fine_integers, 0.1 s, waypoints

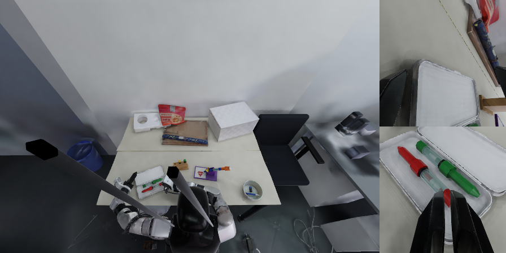R 263 195 56, 27 85 -46, 95 -31 -1, 3. L 308 399 67, 93 -16 -34, 21 -52 83, 80. Camera -77 16 1019, 66 0 -75, 1 -100 0
26261,19548,5556,-18287,-13261,-11013,346,30813,39946,6661,19208,9314,12251,8045

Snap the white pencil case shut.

26638,19398,5247,-18523,-13390,-10992,232,30674,40128,6667,19201,9274,12288,8097
